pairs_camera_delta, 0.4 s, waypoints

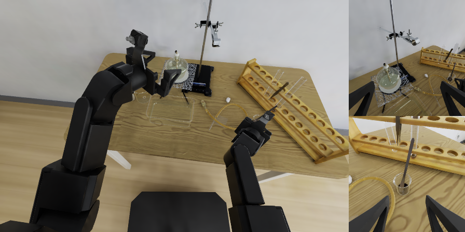R 328 38 617, 61 -31 73, 72 59 -35, 54. L -28 -146 434, 67 -51 55, 73 59 -34, 99. Base. Camera 631, 0 -51 -86

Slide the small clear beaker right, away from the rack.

R: position x=-9 y=+4 z=+10 rotation rx=-0.7 ry=-0.6 rz=+2.0 grip=+1 | L: position x=+0 y=+0 z=+0
